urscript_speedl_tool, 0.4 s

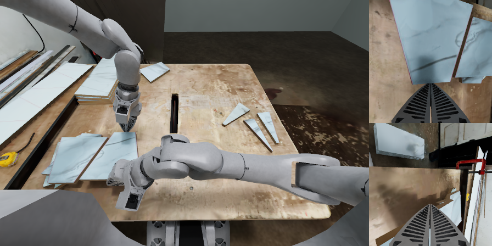R -259 531 187, -71 70 9, -71 -71 0, 0. L -261 525 417, -30 95 -3, -95 -30 -2, 0. Base. Head 0 49. Camera 635, 0 75 66, 100 0 0

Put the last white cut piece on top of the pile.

speedl(in_tool([-0.019, 0.096, 0.099, 0.01, -0.01, -0.01]), a=5) # right
rq_move(255) # right
speedl(in_tool([-0.032, 0.132, 0.037, 0.00, -0.01, 0.00]), a=5) # left
rq_move(255) # left
set_base([0.000, 0.000, 0.000])
set_head([0.00, 0.00])
